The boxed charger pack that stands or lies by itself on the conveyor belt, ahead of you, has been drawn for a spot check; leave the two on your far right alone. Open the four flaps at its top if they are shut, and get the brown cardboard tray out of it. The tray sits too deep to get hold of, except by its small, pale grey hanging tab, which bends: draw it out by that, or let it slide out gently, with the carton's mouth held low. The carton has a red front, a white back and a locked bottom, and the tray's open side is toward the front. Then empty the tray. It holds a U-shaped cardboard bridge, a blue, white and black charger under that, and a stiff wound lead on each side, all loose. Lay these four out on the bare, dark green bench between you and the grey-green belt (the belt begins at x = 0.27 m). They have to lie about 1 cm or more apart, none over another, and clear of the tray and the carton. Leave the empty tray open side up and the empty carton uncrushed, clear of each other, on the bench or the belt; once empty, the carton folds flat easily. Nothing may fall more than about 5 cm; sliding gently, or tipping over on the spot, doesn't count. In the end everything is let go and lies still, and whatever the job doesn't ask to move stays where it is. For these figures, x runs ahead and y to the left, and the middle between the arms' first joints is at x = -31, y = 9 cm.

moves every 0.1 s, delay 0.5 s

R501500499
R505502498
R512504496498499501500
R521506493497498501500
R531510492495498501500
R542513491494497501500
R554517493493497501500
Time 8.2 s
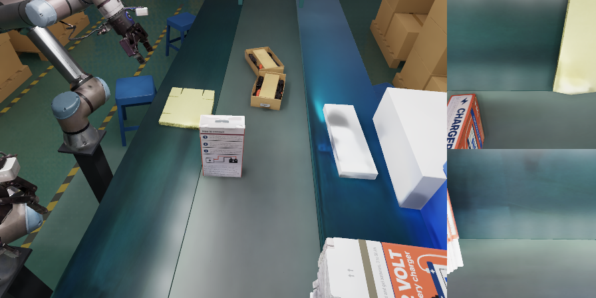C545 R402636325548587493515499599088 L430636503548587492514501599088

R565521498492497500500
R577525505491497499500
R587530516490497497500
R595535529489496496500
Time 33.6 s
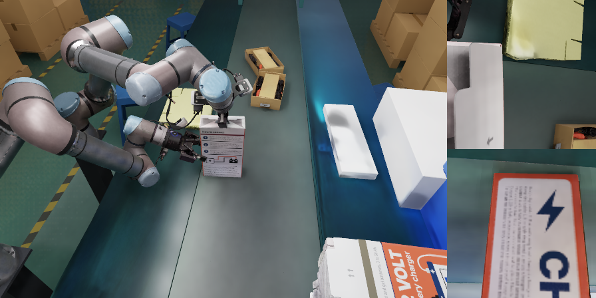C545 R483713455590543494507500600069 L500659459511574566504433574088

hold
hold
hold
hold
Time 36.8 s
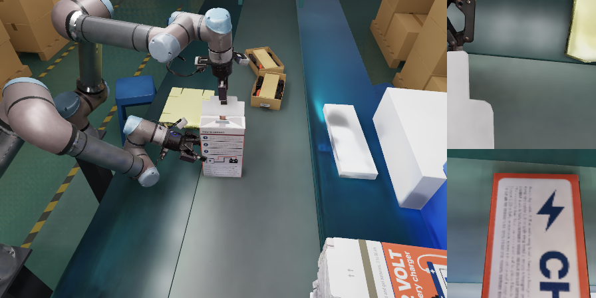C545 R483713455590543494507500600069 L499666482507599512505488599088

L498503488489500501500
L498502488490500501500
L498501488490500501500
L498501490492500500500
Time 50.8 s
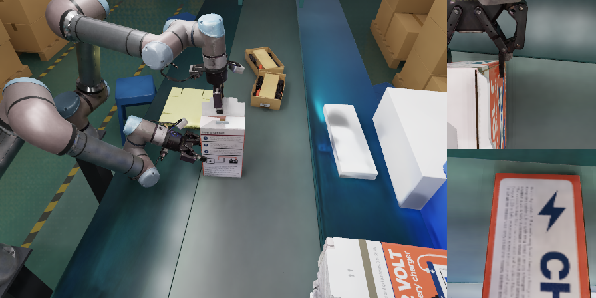C545 R483713455590543494507500600069 L496668471509600501505498600088

hold
hold
hold
hold
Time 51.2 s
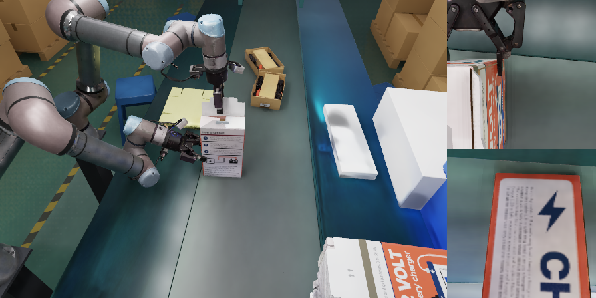C545 R483713455590543494507500600069 L496669471510600500505499600088

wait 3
L502493510
L503485521
L503487526
L503491528
L503497527
L502502525
L502504521
L501491499
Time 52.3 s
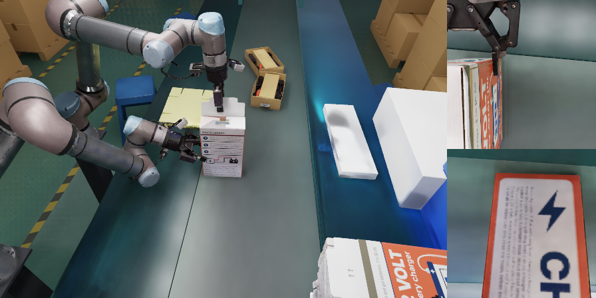C545 R483713455590543494507500600069 L496667475510599500505499600088

L500476476
L499476467
L499479463
L499489467
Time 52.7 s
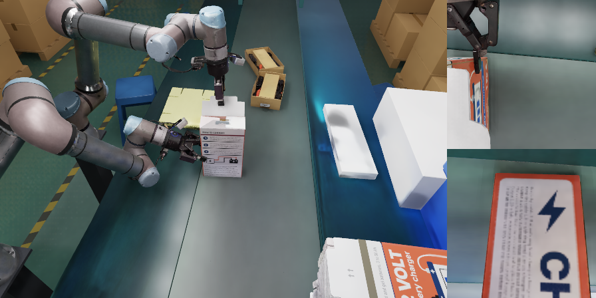C545 R483713455590543494507500600069 L497666481510599500505499600088

L499495470
L499499472
L500500473
L500501474
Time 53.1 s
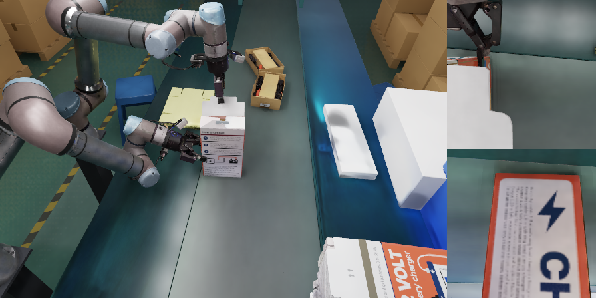C545 R483713455590543494507500600069 L497661477510599500505500600088

L500501476
L500503477
L500505477
L500506476
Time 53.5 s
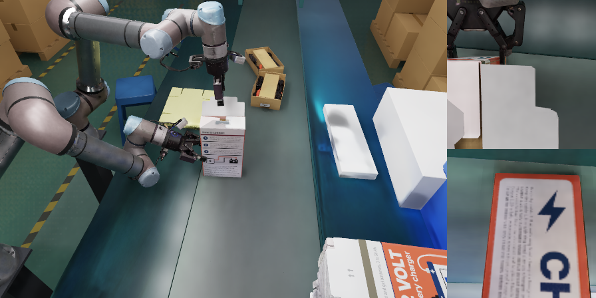C545 R483713455590543494507500600069 L496660470510599500505500600088

L500507476
L500507475
L500508475
L500508475
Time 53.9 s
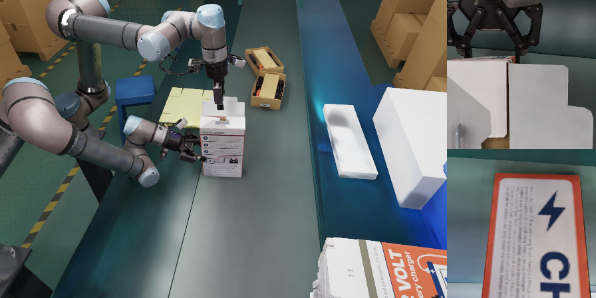C545 R483713455590543494507500600069 L496660464510599500505500600088

L500506480
L500509482
L500512483
L500516483
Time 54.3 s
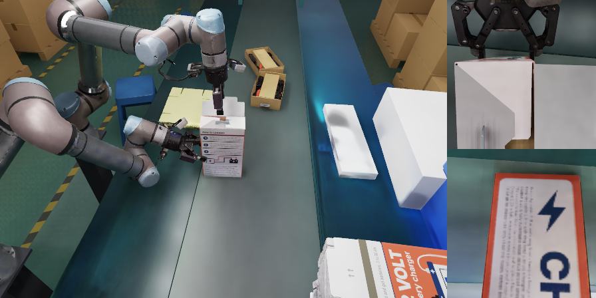C545 R483713455590543494507500600069 L496661458510599500505499600088

L500519483
L500521483
L500521483
L500521483
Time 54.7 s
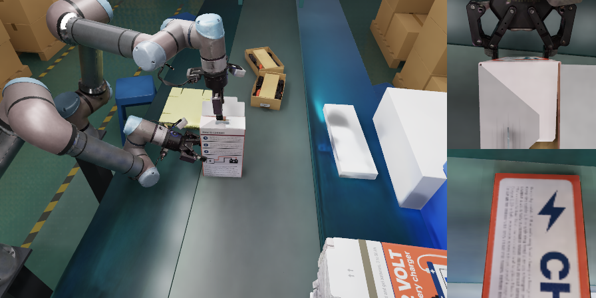C545 R483713455590543494507500600069 L496663454510599500505500600088

L500519484
L500517488
L500515492
L500514495
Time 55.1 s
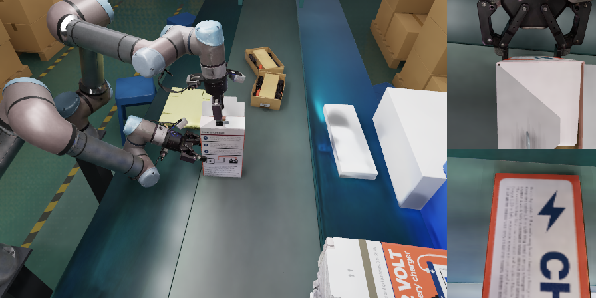C545 R483713455590543494507500600069 L496667450510599500505500600088

L500513497
L500513498
L500513499
L502510499
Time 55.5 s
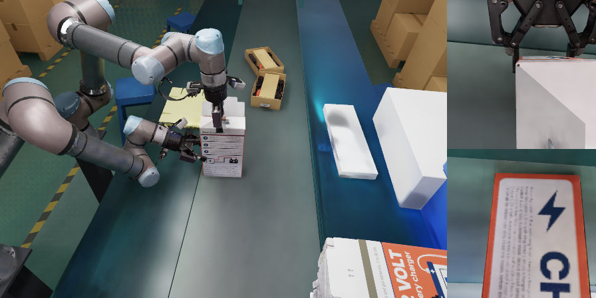C545 R483713455590543494507500600069 L495670447510599500505500600088

L503508499
L505505499
L506504499
L507502499
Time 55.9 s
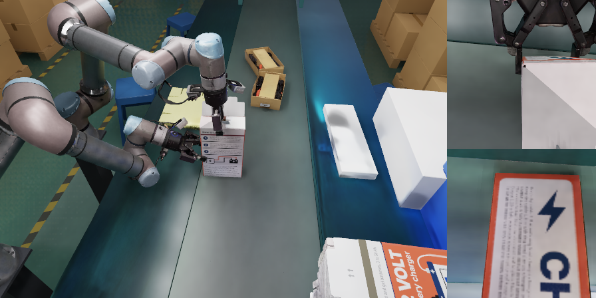C545 R483713455590543494507500600069 L495673446510599500505500600088

L508502500
L506498500
L505495500
L504491500
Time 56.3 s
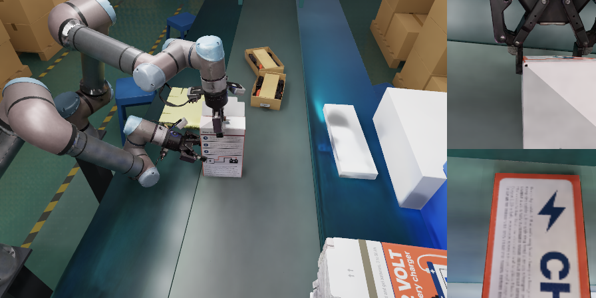C545 R483713455590543494507500600069 L496674446510599500505499600088

L504488500
L505486500
L506484500
L508482500
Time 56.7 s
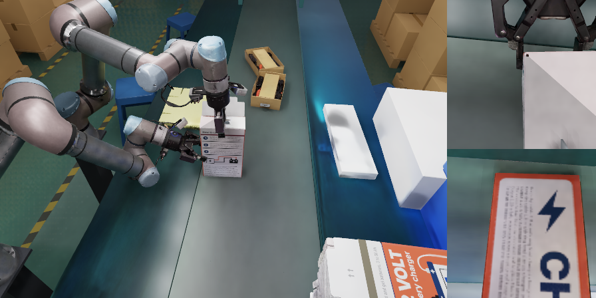C545 R483713455590543494507500600069 L497674446510599500505499600088

L511481500
L514483500
L518485500
L520488500
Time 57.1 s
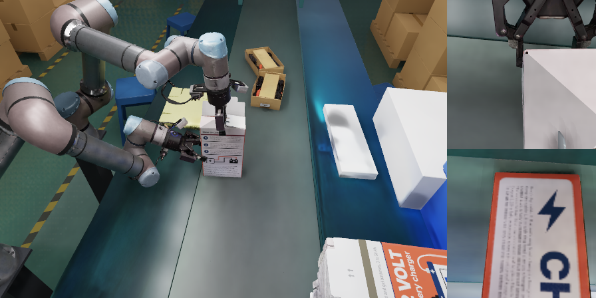C545 R483713455590542494507500600069 L498671446510599500505500600088

L522490500
L519493500
R499502501 L521497500
R499503501 L522500499
